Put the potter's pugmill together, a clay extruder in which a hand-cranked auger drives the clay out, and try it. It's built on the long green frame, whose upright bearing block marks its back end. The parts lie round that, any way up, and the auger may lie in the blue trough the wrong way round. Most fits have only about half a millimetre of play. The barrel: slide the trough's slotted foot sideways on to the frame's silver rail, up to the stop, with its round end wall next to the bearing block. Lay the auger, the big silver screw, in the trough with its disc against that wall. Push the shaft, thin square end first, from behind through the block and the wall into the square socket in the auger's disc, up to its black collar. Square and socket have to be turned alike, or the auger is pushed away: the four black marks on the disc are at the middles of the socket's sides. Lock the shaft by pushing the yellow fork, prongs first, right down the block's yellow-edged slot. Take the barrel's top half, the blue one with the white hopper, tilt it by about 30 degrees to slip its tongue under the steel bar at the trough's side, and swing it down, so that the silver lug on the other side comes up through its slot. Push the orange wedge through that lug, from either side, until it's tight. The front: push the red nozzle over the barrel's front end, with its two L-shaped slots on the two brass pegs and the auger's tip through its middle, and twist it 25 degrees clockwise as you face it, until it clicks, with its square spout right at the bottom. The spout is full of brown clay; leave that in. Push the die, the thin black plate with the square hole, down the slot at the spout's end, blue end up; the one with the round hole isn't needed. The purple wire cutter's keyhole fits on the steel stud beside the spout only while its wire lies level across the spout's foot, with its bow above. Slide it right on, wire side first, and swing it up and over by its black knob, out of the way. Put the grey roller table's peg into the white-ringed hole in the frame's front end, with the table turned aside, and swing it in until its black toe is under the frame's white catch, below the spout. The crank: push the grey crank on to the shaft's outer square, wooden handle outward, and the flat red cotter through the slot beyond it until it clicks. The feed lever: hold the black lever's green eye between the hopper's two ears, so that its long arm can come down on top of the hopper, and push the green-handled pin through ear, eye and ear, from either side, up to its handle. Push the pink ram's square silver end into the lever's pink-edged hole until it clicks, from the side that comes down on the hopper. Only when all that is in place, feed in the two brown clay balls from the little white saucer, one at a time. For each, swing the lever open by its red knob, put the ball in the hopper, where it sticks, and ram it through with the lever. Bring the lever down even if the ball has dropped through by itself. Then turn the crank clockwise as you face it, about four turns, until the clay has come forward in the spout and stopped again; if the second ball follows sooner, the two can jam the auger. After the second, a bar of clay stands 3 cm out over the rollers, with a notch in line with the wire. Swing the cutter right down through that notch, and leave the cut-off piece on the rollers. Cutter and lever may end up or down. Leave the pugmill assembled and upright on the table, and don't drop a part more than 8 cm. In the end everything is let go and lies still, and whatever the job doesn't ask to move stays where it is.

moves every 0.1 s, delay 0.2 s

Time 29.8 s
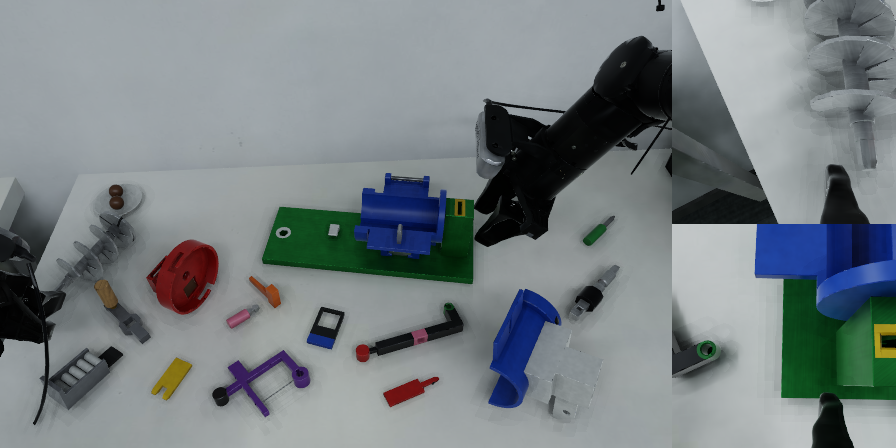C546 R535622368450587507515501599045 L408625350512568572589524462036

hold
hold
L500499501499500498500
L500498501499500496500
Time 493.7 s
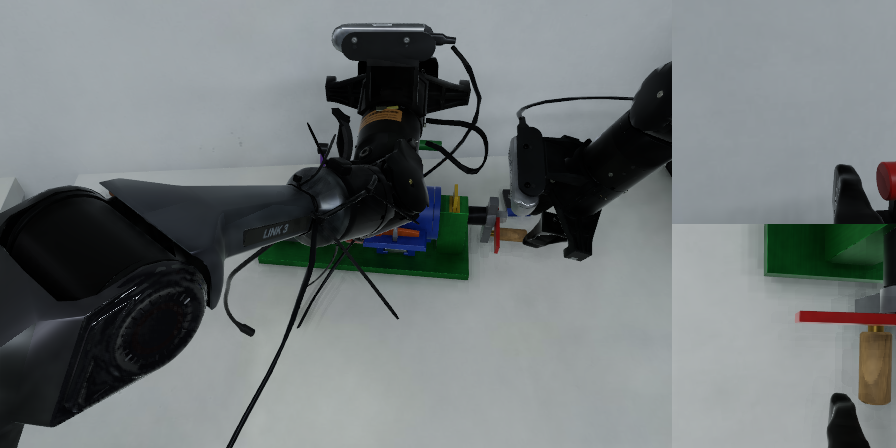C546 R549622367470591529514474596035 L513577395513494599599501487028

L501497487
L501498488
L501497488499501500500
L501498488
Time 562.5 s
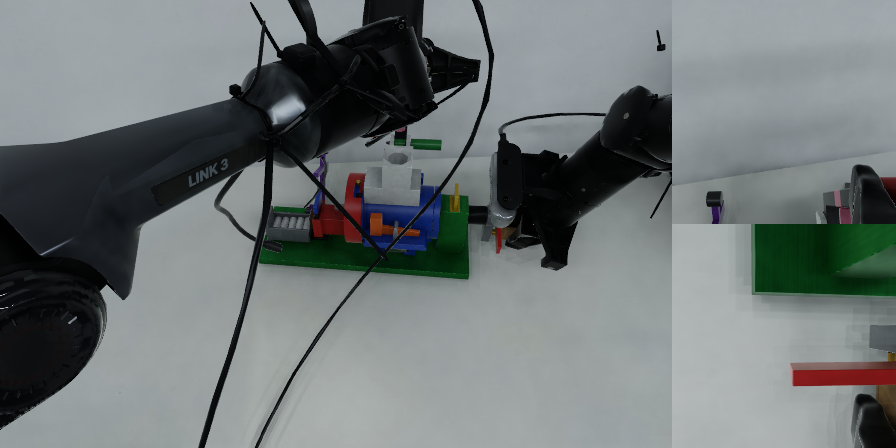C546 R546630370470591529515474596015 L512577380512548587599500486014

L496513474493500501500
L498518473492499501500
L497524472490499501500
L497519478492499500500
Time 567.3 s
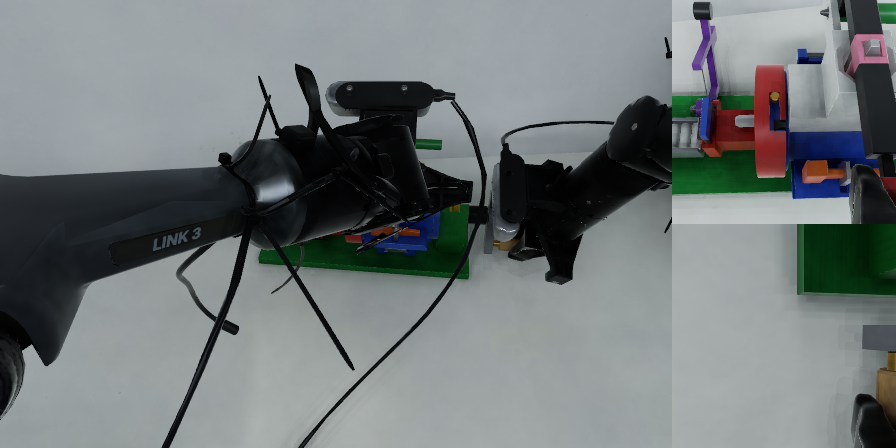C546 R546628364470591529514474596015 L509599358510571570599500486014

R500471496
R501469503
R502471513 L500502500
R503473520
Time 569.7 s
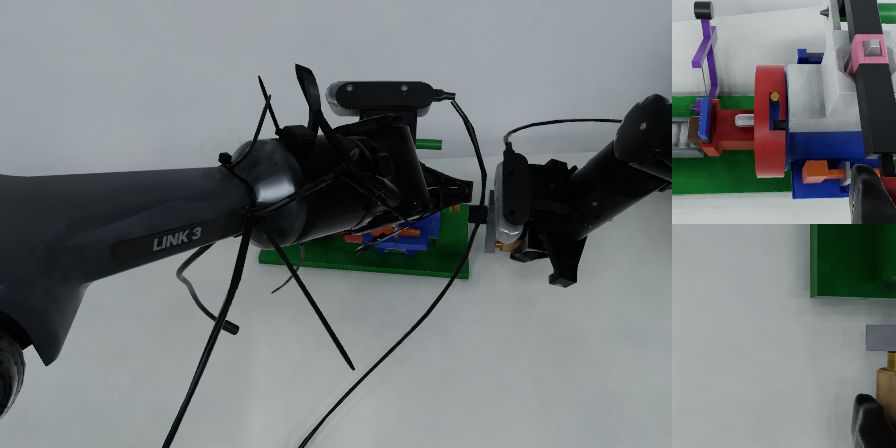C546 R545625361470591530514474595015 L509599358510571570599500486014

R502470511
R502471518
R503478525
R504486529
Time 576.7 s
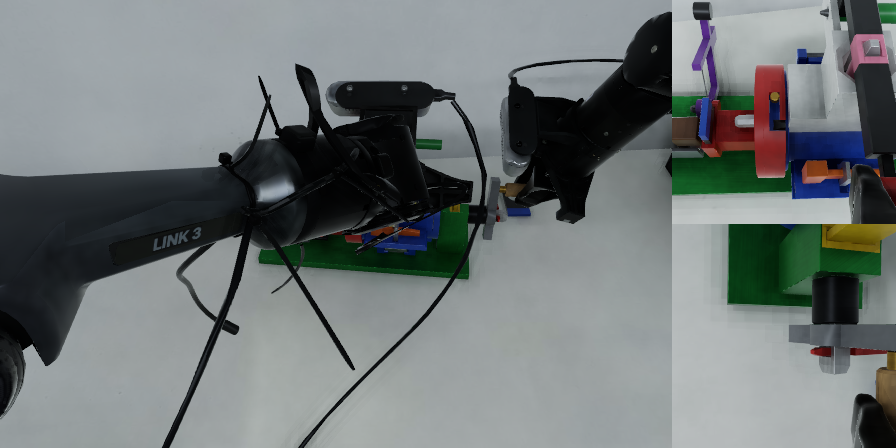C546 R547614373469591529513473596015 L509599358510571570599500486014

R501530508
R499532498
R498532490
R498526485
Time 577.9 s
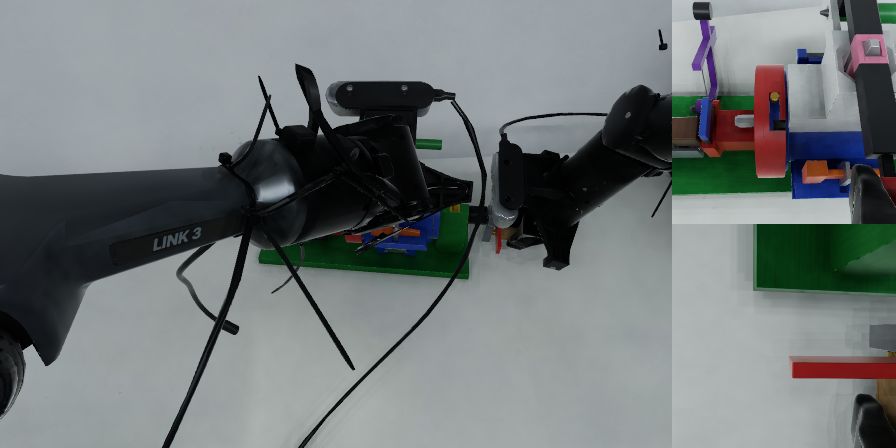C546 R547630370470591528514475596015 L509599358510571570599500486014

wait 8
R500500500500500500516 L500501500
R500500500500500500516
R502495498500500500511 L500501500500500500516
R504490497 L500500500500500500516
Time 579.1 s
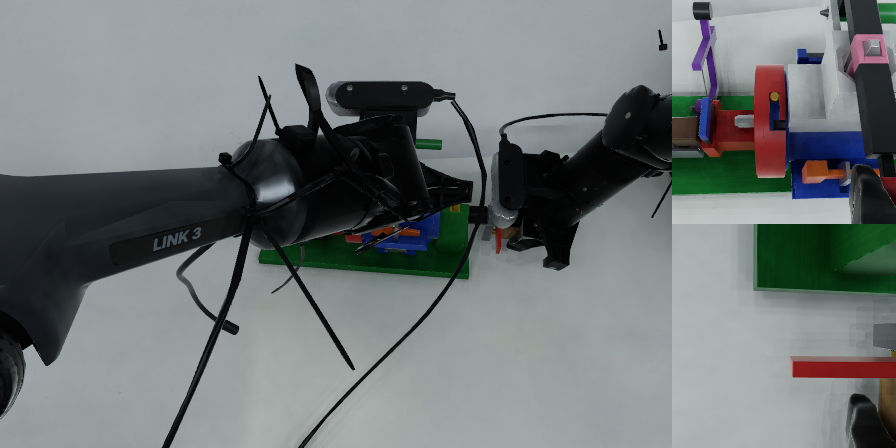C546 R547630370470591528514475596024 L509599358510571570599500486014

R506482495 L499493496501500500510
R507477492 L499477494503500498500
R507483493 L498468488503500498500
R506492494 L497464483503500498500
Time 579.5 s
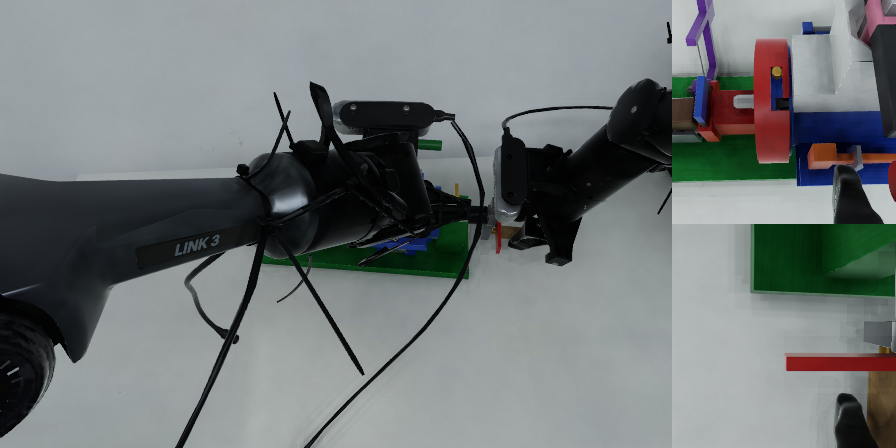C546 R547626370469590530514473595030 L509605357508573568599502486028

R504499495 L491456488502499498500
R503501496 L485450496502498499500
R503500496 L485454501502498499500
R503500497 L479465513499496500500
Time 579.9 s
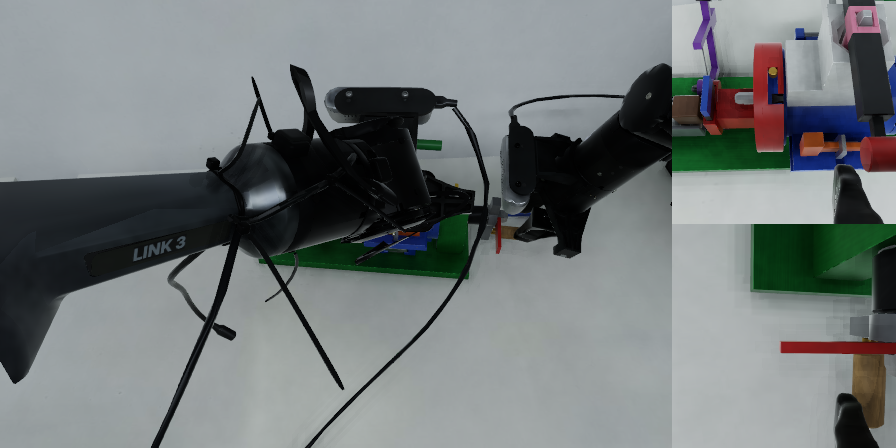C546 R548623369469590530513473595030 L508598354509573568599501486028

R502499499 L471477523496495501500
L467484529494495502500
L468494531494496501500
L472501532494497500500
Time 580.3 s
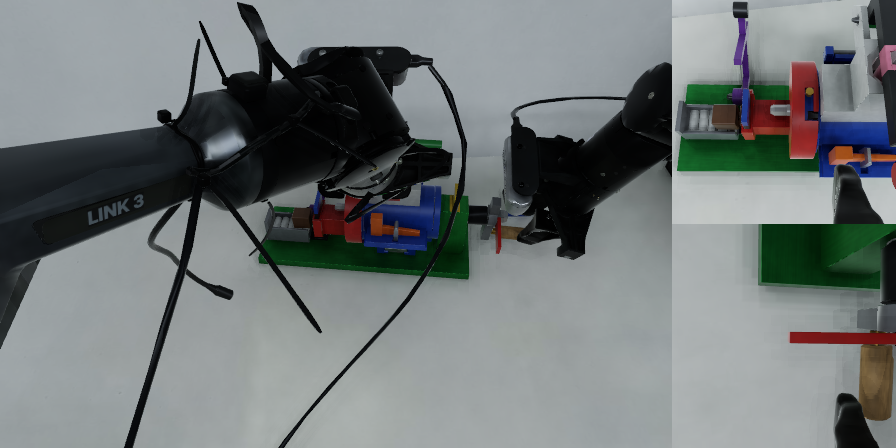C546 R548623368469591529513474596030 L502592358505576564599502490028

L475503533495497499500
L479503535497498498500
L482503536499498497500
L484502538501498496500
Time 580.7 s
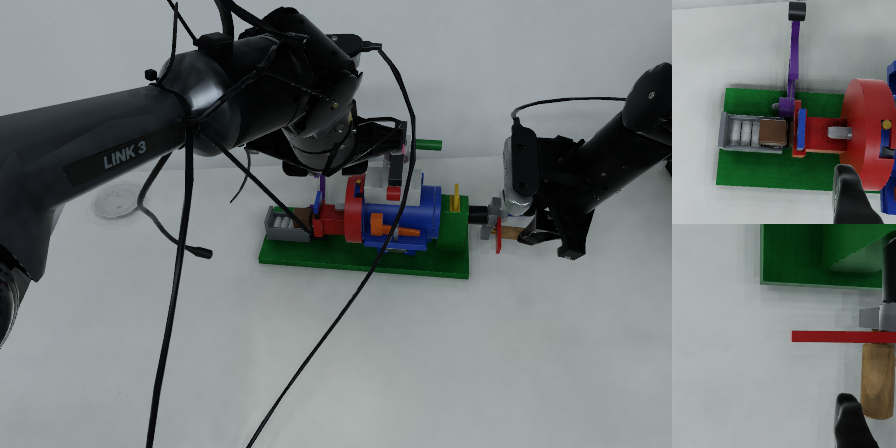C546 R548623368469591529513474596030 L492597368502582557600502494028

L490502540504500496500
L495502541507502496500
L499500539509503496500
L501494530508502496500
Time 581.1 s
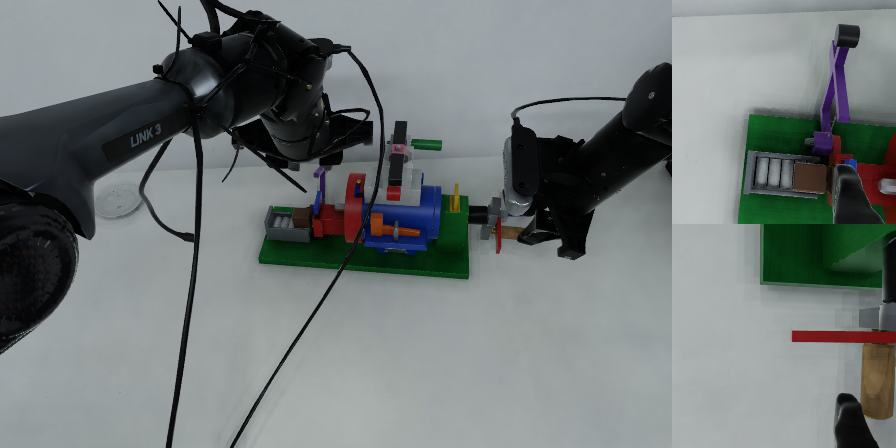C546 R548623368469591529513474596030 L487605379502584554600500496028

L503491525508503497500
L504490522508503498500
L505490521509504499500
L505489519508504499500
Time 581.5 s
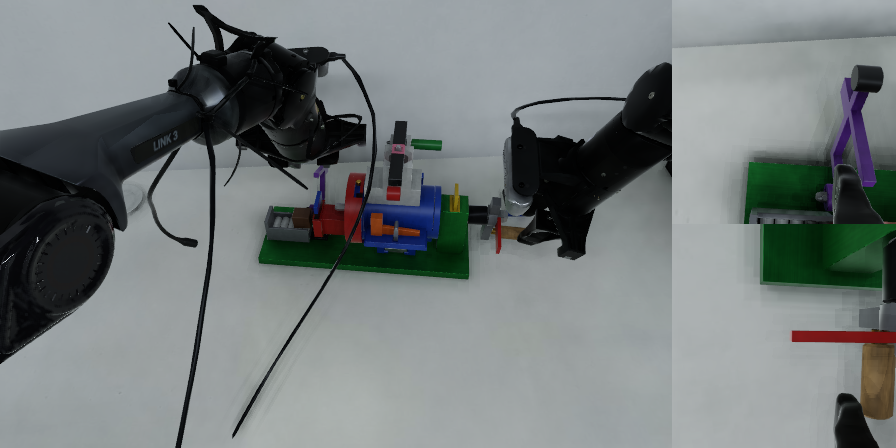C546 R548623368469591529513474596030 L486611387505582557600498493028

L504487517508503499500
L503484515507502499500
L502483513507502499500
L502483513507502499500
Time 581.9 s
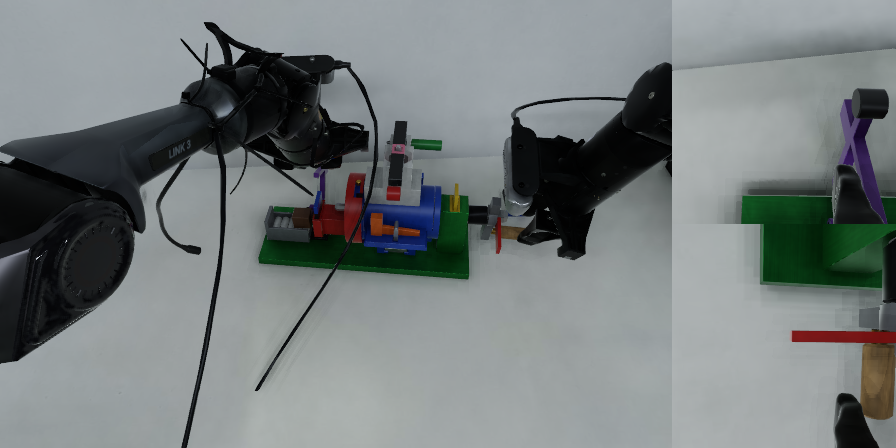C546 R548623368469591529513474596030 L487615391507581559599499490028

L502483513507503499500
L502484513506503500500
L502482511506502500500
L502480508505501499500
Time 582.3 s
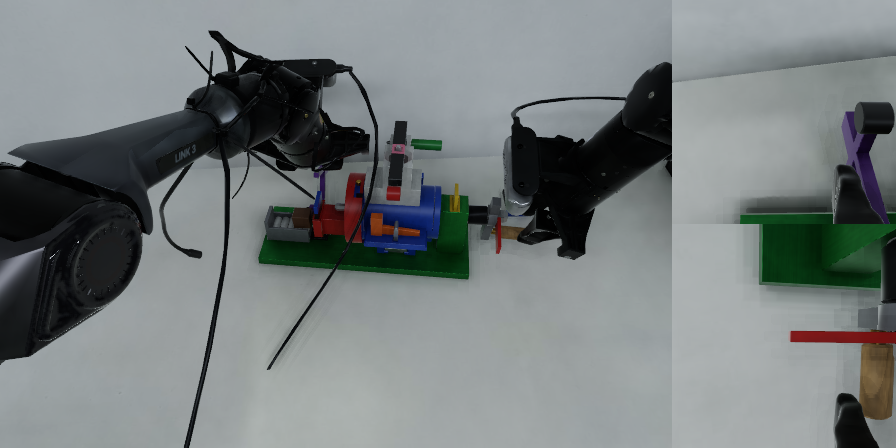C546 R548623368469591529513474596030 L488617394508579560599499488028

L501478506505500498500
L501477506505500498500
L501477506505500498500
L501477506505500498500
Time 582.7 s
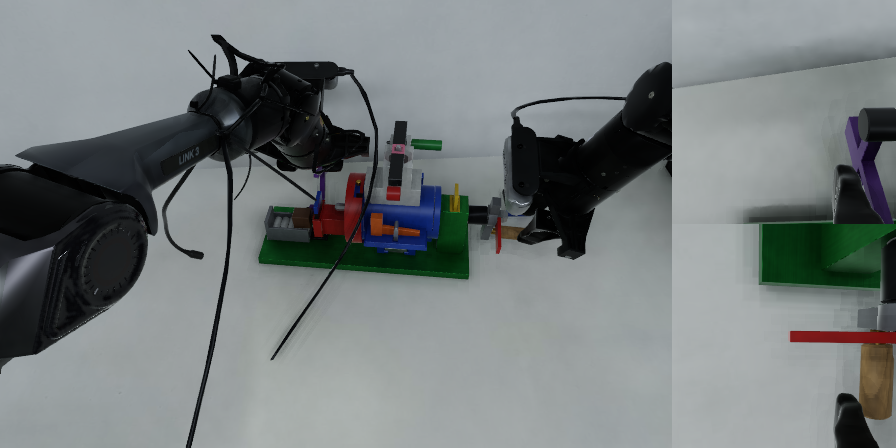C546 R548623368469591529513474596030 L488618394508579560599500486028

L501479506505500499500
L501482504504500499500
L501489502
L500495501
hold
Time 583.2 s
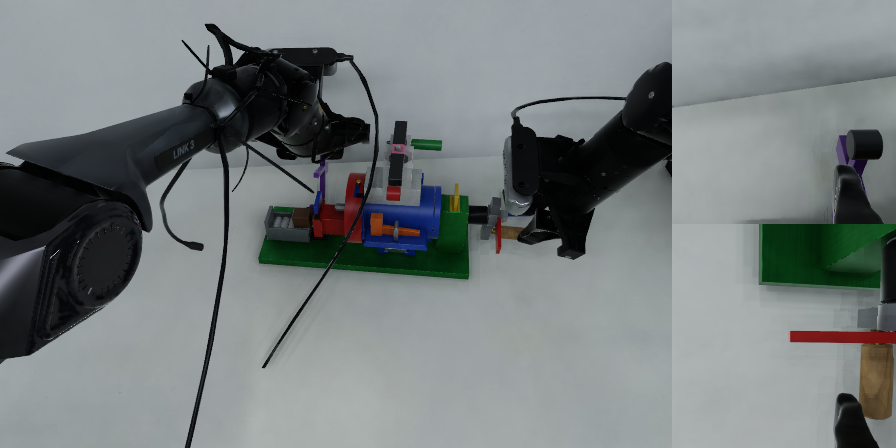C546 R548623368469591529513474596030 L488613396509577563599499486028

hold
hold
hold
hold
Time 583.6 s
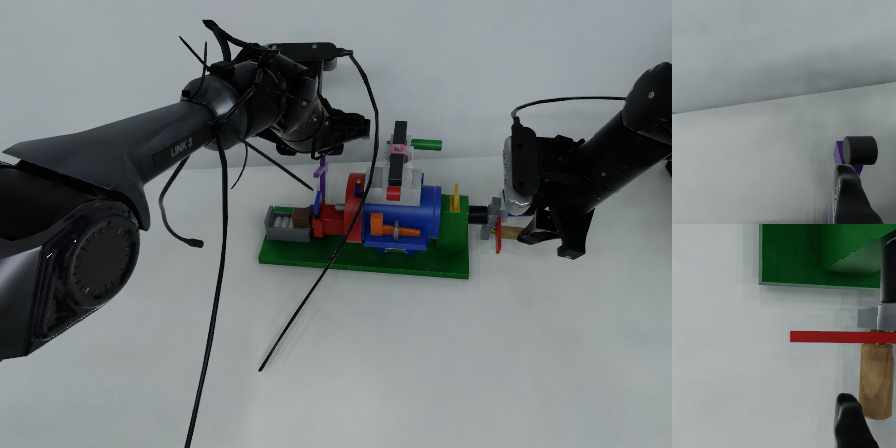C546 R548623368469591529513474596030 L488612396510576564599499486028

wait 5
L500506504
L501510508
L500511508
L499514506
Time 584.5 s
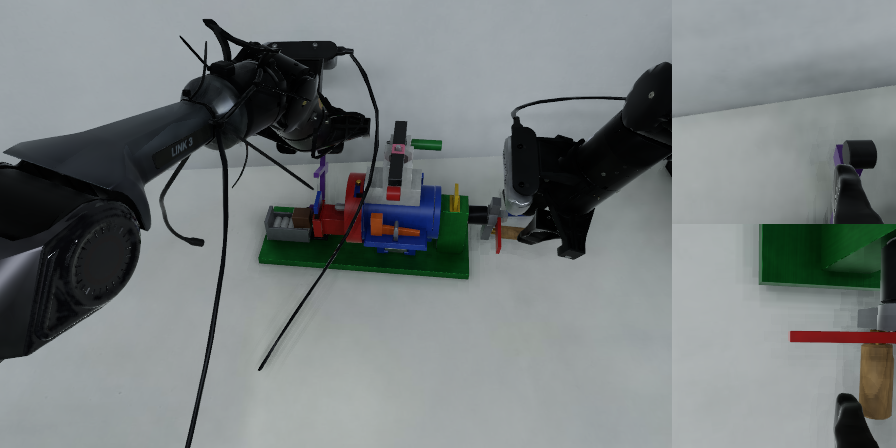C546 R548623368469591529513474596030 L489612397510576565599499486028

L498514505
L499513506
L499513505
L499513505
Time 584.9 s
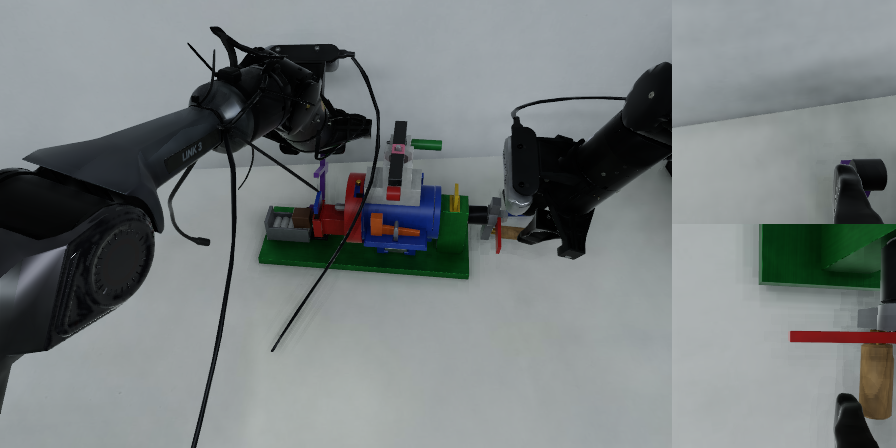C546 R548623368469591529513474596030 L489614400509575565599499486028

L499513504
L500511504
L500509501
L500508500
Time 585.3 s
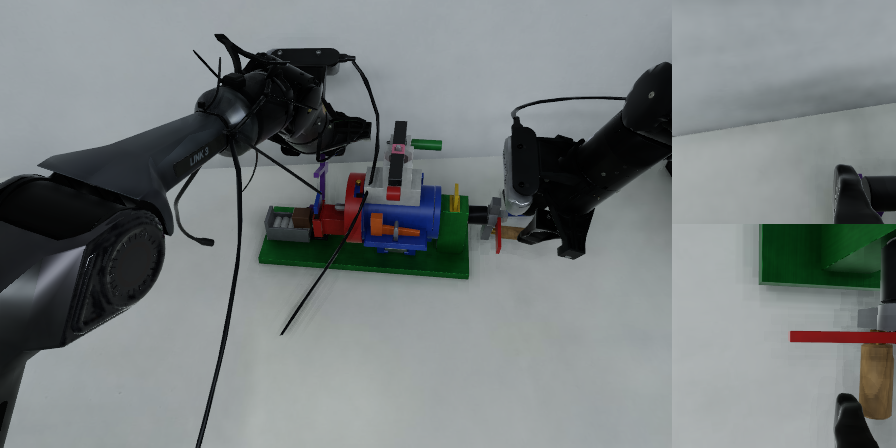C546 R548623368469591529513474596030 L489617402509575565599500486028

L499506499
L499506498
L499506498
L499506498
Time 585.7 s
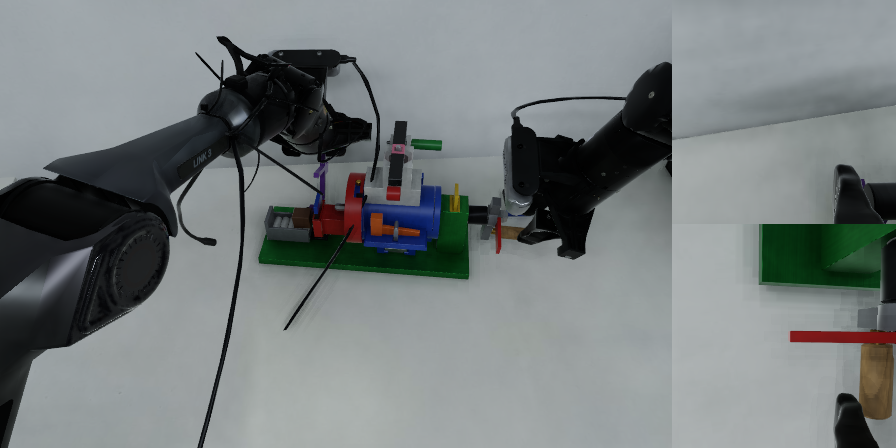C546 R548623368469591529513474596030 L489617402509575565599500486028

L499506498
L499505499
L499504499
L500503499
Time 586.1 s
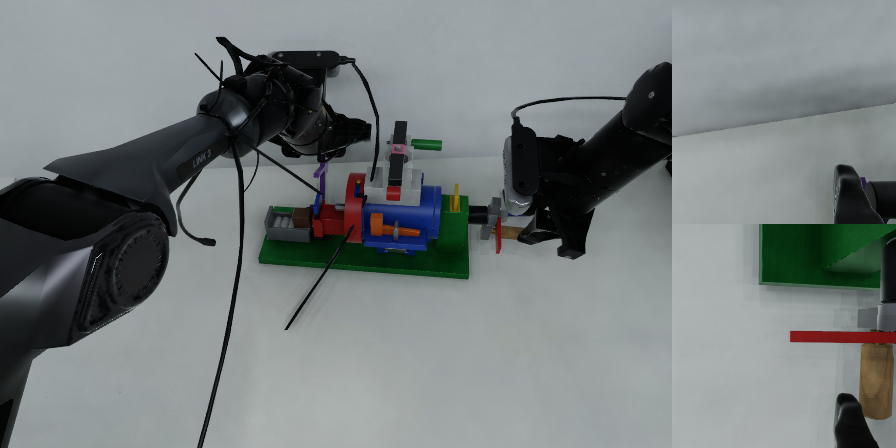C546 R548623368469591529513474596030 L489618402509576565599499486028

hold
hold
L500500500500500501495
L500500500500500501495
L500500500501500501490
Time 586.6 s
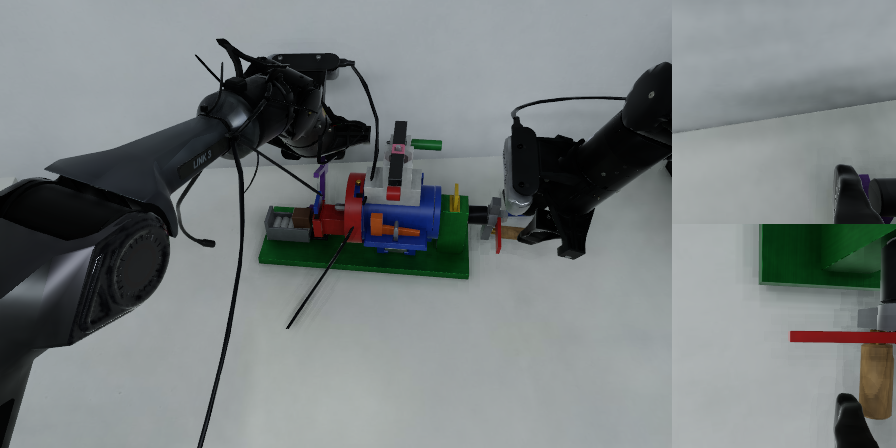C546 R548623368469591529513474596030 L489619402509576564599499486028

L501499500501500500490
L501498501501500500490
L500498501501500500492
L500498501501500500493
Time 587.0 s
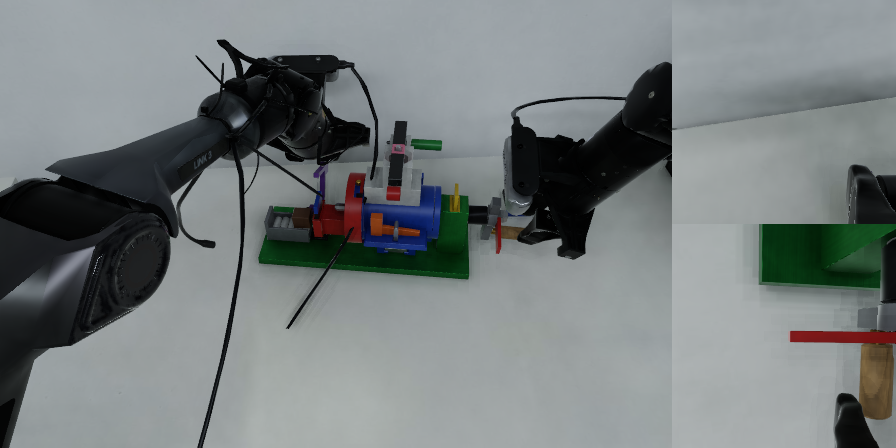C546 R548623368469591529513474596030 L488619402509577564599500487015

L500499501501500500495
L500499501501500500495
L501498501501501500505
L501499500
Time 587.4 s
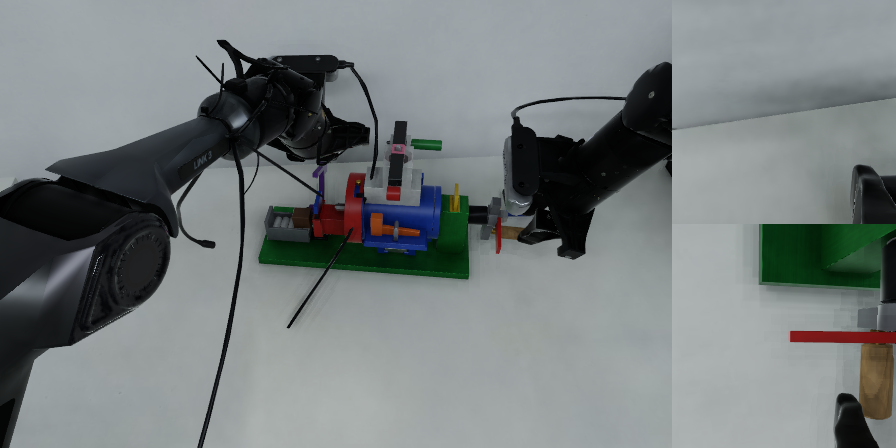C546 R548623368469591529513474596030 L488619402508577564599500487013

hold
hold
hold
hold
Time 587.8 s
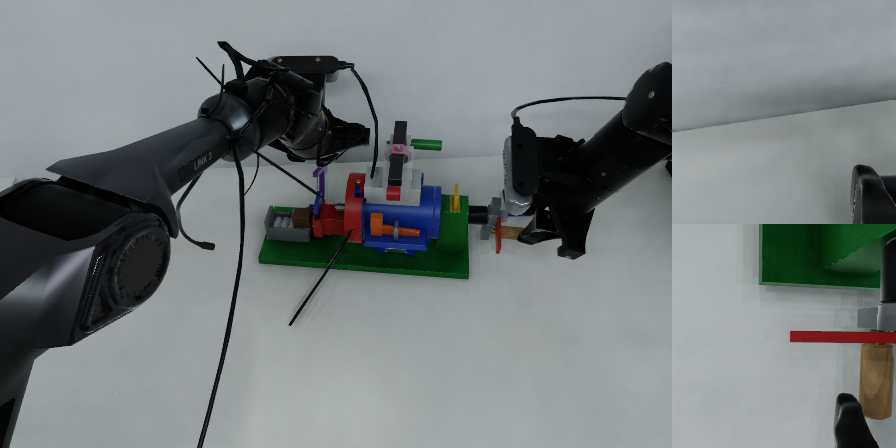C546 R548623368469591529513474596030 L488619402509576564599500487013

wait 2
L499495497
L499491494
L498484487
L497479481
L496479475
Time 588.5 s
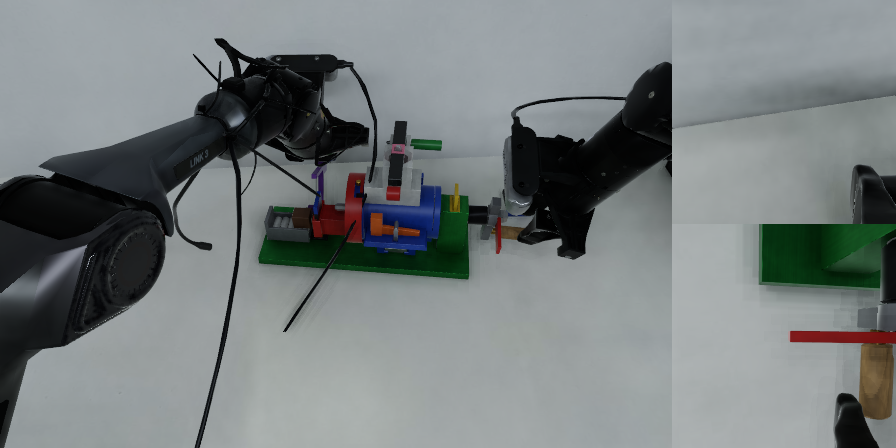C546 R548623368469591529513474596030 L488618401509576564599500486013

L496481471
L496486469
L496490468
L495496467
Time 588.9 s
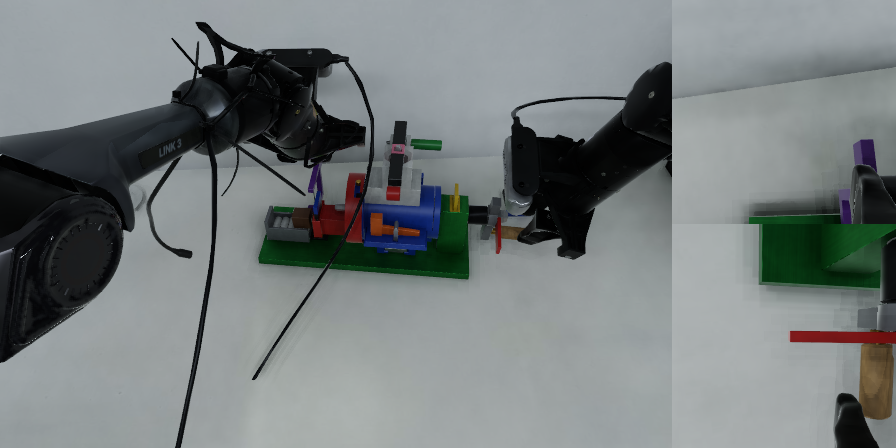C546 R548623368469591529513474596030 L487612392509577563599500486013

L495501467500499500500
L496504472
L497505477
L498507481501501499500
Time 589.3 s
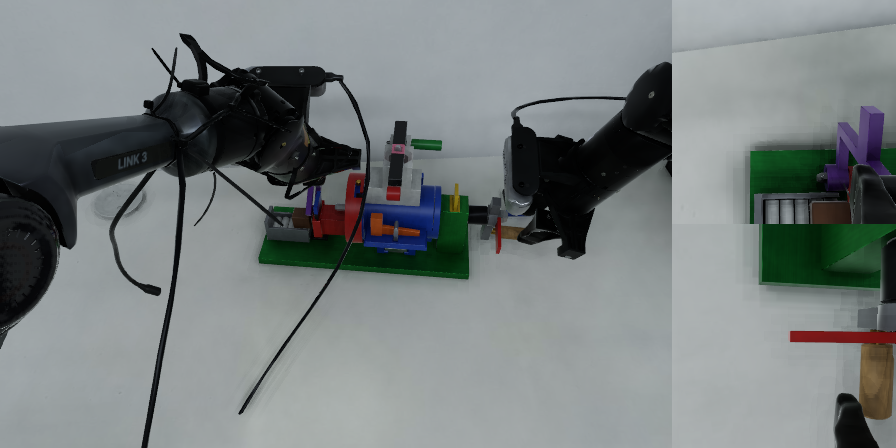C546 R548623368469591529513474596030 L485611380509577563599500486013

L499509482501501497500
L500511483500503496500
L501513484500504495500
L502514486500504497500
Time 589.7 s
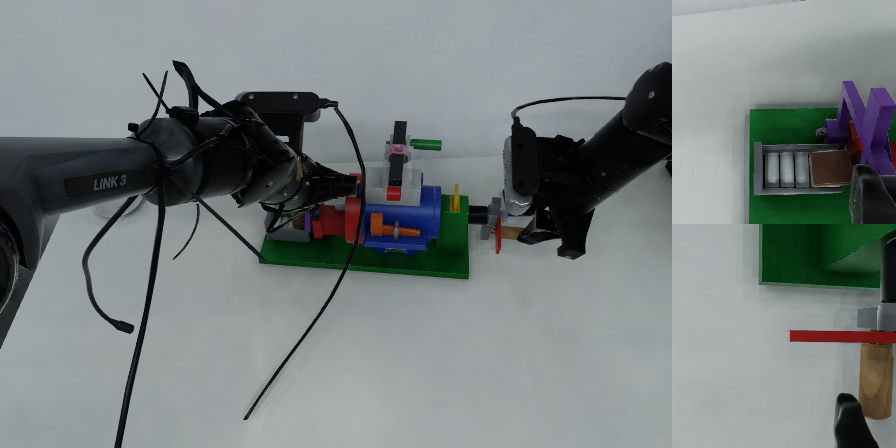C546 R548623368469591529513474596030 L484614373510577563599499485013

L502513488501503498500
L503511491
L504511492
L504510493
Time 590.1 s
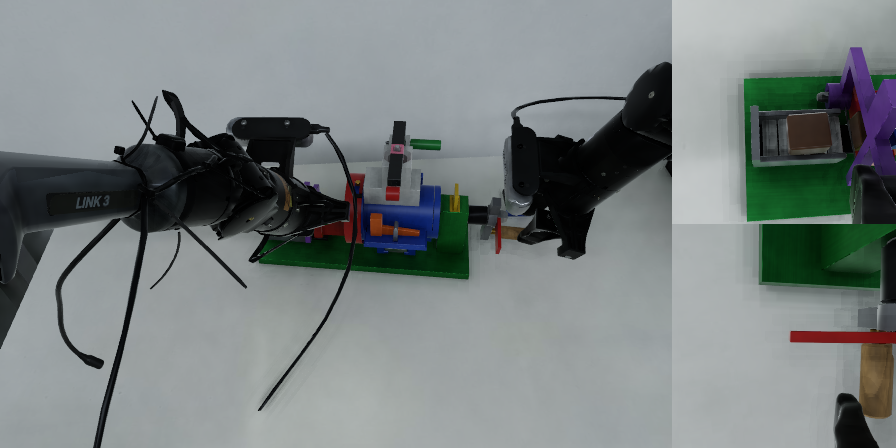C546 R548623368469591529513474596030 L483618369514576563598497482013

L504511493499501500500
L504511493
L504510494
L503512494
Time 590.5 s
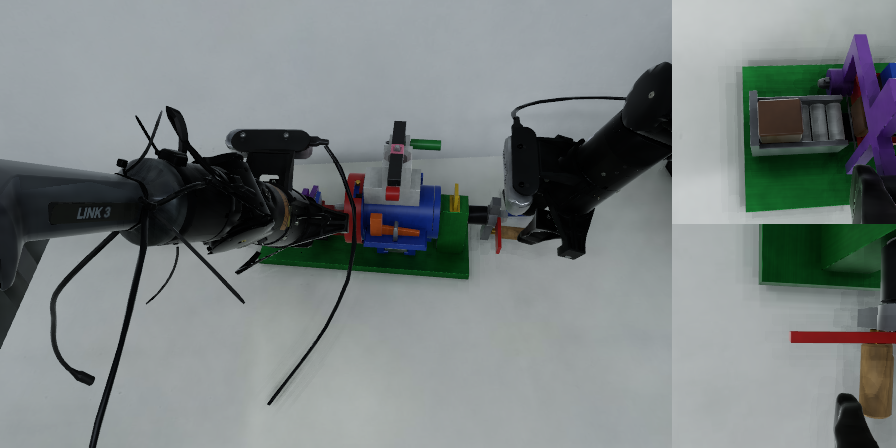C546 R548623368469591529513474596031 L483620367514576564598497482013

L503514493499501501500
L503513493
L504512494
L503510495
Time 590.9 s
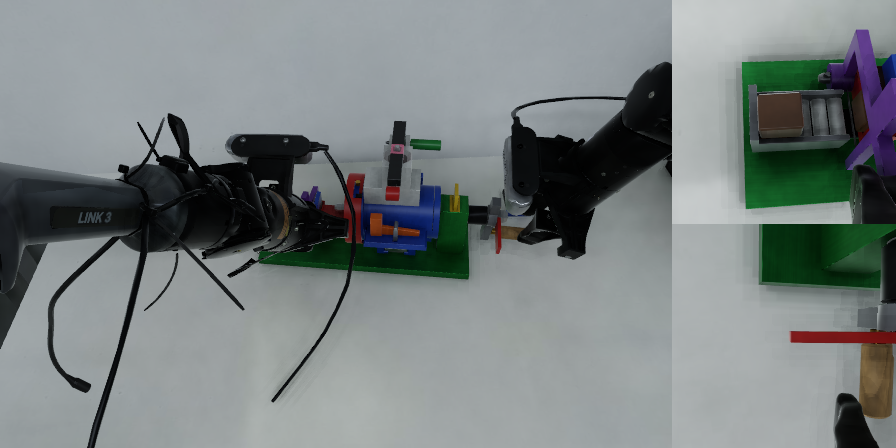C546 R548623368469591529513474596031 L483621367514575564598497482013

L503509496
L503509496
L504509496
L503508496
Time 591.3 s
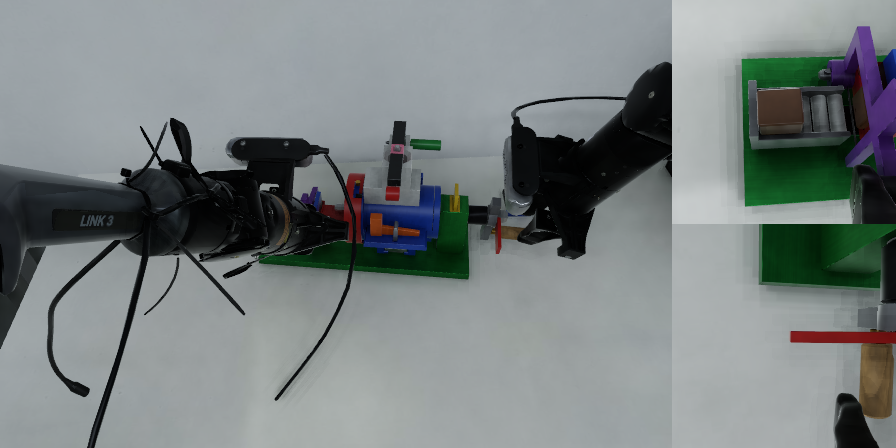C546 R548623368469591529513474596031 L483621366514575565598497482013

L503505498
L503501499
L503501499
L503501500
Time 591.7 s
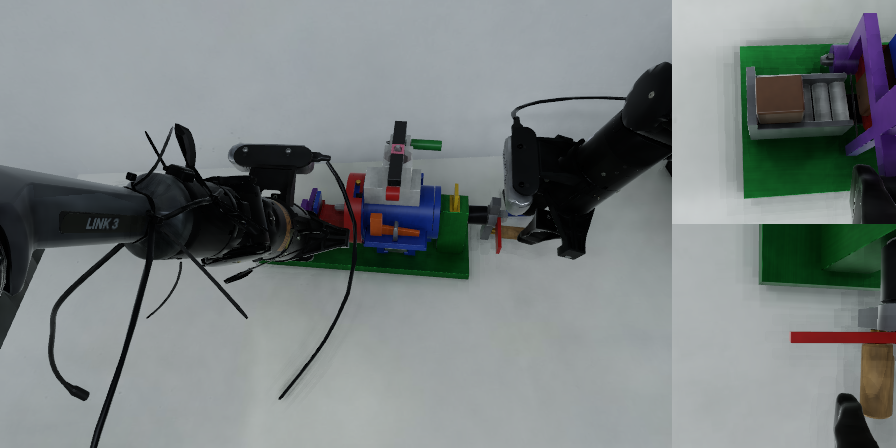C546 R548623368469591529513474596031 L483623365514576563598497482013

L503501500
L503501499
L502501500
L502500500
L502500500
L502500500
L502500500
L502500500
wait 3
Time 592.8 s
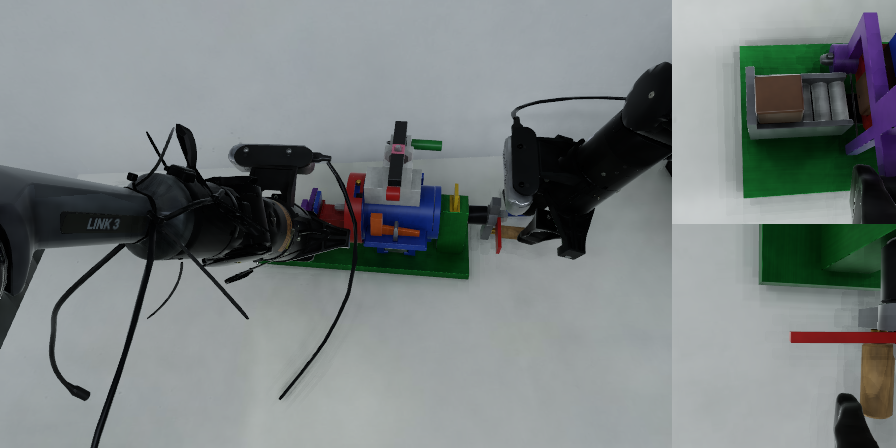C546 R548623368469591529513474596031 L483623365514576563598498482013

hold
hold
L500500500
L500500500500500500516
L500500500500500500516
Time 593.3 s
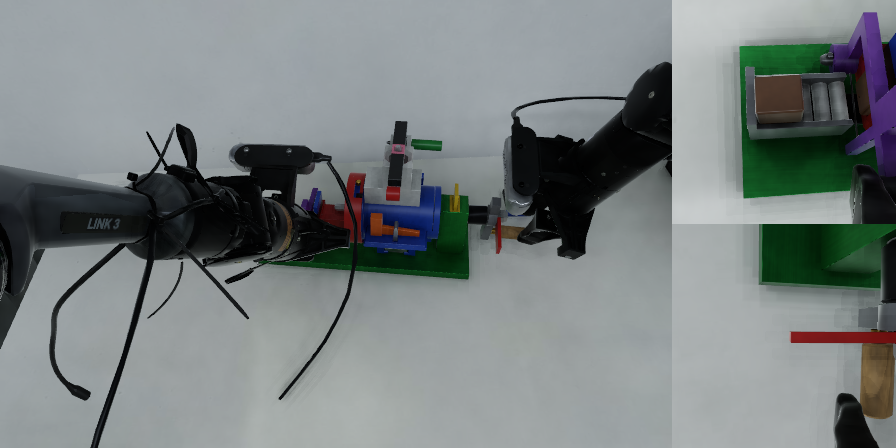C546 R548623368469591529513474596031 L483623365514576563598498482013

L496499501500499500510
L489495505501496500500
L489495505501496500500
L490495504501496500500
